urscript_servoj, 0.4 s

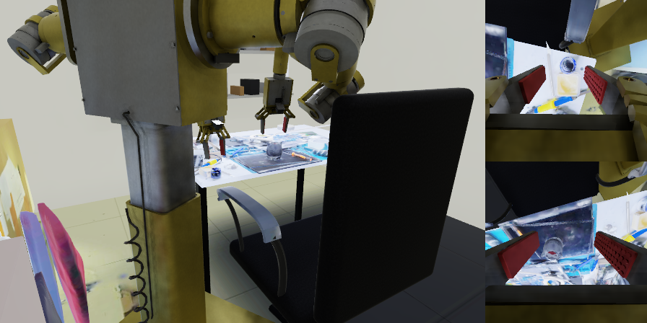R joints -38 100 -149 85 37 -106 27, 498 -83 148, 16 14 -98, -69 72 -1, 78. L joints -128 -98 159 -104 -43 111 22, 326 65 83, -6 -16 -99, -93 36 0, 58. Camera -509 -525 384, 83 47 -31, 50 -87 0
servoj([-0.6672, 1.7514, -2.6054, 1.4897, 0.6501, -1.8477, 0.4693]) # right
rq_move(14) # right
servoj([-2.2282, -1.7112, 2.7762, -1.8218, -0.7424, 1.9416, 0.3862]) # left
rq_move(75) # left

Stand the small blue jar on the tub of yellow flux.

rq_move(10) # right
servoj([-2.1034, -1.7249, 2.7981, -1.7758, -0.6047, 1.9020, 0.4535]) # left
rq_move(89) # left
